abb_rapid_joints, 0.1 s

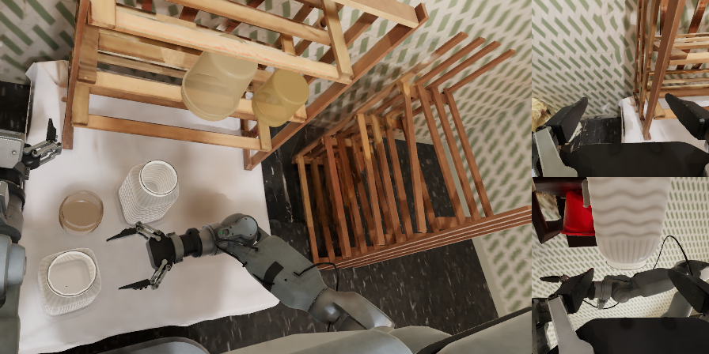R joints -54 60 -13 72 -148 -29 70, 268 66 187, -16 99 6, -99 -16 1, 100. L joints 78 -77 -30 -115 -11 22 3, 537 223 305, 95 -11 -29, -12 -99 -1, 100. Camera 138 192 1028, 30 -51 -81, -19 -86 47
T_ROB_R: MoveAbsJ [-54.3,60.4,-12.7,72.4,-148.0,-29.5,70.2], vmax, fine, tool0;
T_ROB_R: g_MoveTo 100.4;
T_ROB_L: MoveAbsJ [78.0,-77.3,-30.2,-114.7,-11.5,21.7,3.1], vmax, fine, tool0;
T_ROB_L: g_MoveTo 100.4;

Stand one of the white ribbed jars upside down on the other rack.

T_ROB_R: MoveAbsJ [-54.3,61.1,-13.0,72.8,-149.0,-29.2,69.1], vmax, fine, tool0;
